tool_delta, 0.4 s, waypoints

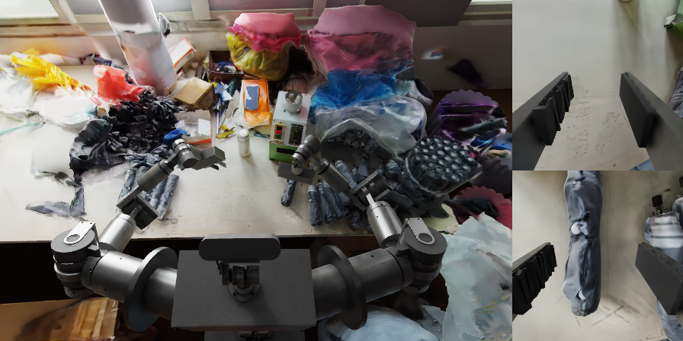R 163 1317 686, 6 98 18, 96 0 -29, 65. L -203 1297 765, 45 88 18, 88 -47 6, 37. Camera 1422, -2 87 50, 100 2 0

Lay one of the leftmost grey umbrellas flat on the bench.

R498490505499502502498 L500500500500500500499
